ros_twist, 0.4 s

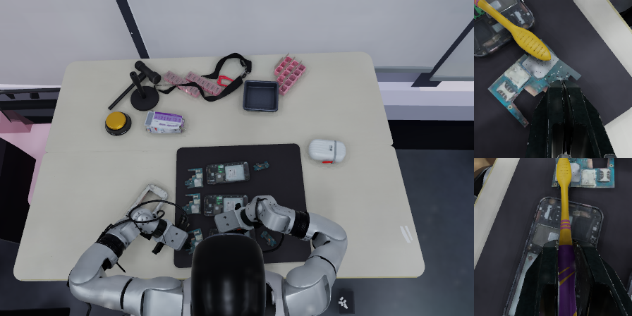R 168 22 33, -26 60 -76, 95 31 -7, 12. L 144 133 17, -35 -58 -74, -85 53 -2, 0. Camera -1 -19 989, 38 0 -92, -5 -100 -2

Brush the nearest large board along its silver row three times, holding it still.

right_twist: {linear: {x: 0.075, y: 0.019, z: 0.000}, angular: {x: 0.09, y: -0.35, z: -0.29}}
right_gripper: {position: 0.000}
left_twist: {linear: {x: 0.000, y: 0.000, z: 0.000}, angular: {x: 0.00, y: 0.00, z: 0.00}}
left_gripper: {position: 0.000}
